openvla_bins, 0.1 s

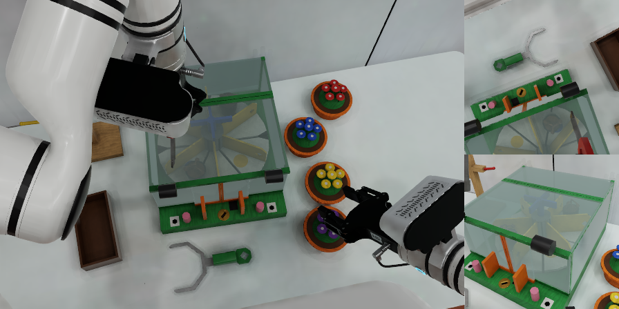R 163 75 674, -46 -24 85, 78 -56 27, 45. L -78 -49 582, -2 39 92, -97 -22 7, 7. Camera 782, 0 -43 -90

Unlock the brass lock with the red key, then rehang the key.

128 128 128 128 128 128 180 135 138 132 129 134 134 0
